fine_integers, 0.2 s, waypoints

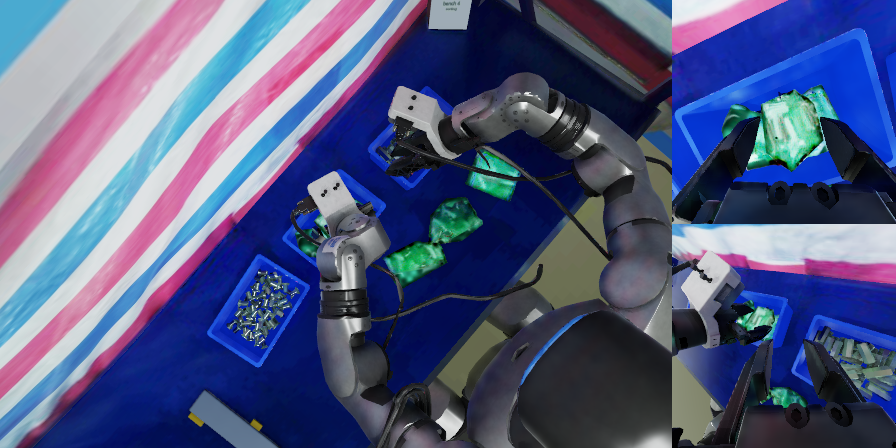R 318 -115 107, 36 57 -74, 39 -81 -43, 33. L 326 1 28, 36 -7 -93, -28 -96 -4, 65. Camera 236 95 890, 10 -10 -99, -72 -70 0
31819,-11456,10653,-24858,-3857,-6402,3266,32571,121,2803,30382,-4476,5876,6464

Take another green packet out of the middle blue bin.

31812,-11484,10640,-24867,-3866,-6412,3308,32188,16,2384,30459,-4800,5702,2420
